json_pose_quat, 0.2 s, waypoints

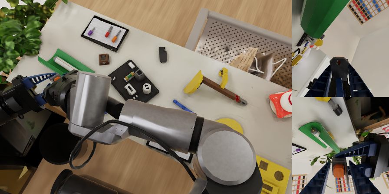R 355 173 148, 24 66 -71, -88 46 14, 41. L 355 181 140, 77 -64 2, 45 57 69, 33. Camera 228 -157 758, 27 10 -96, 35 -94 0
{"right": {"position": [0.355, 0.173, 0.148], "rotation": [0.287, -0.457, 0.805, 0.247], "gripper": 0.041}, "left": {"position": [0.355, 0.181, 0.140], "rotation": [0.715, 0.464, 0.523, 0.023], "gripper": 0.033}}

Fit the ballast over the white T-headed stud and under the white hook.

{"right": {"position": [0.355, 0.174, 0.146], "rotation": [0.286, -0.460, 0.803, 0.248], "gripper": 0.000}, "left": {"gripper": 0.000}}
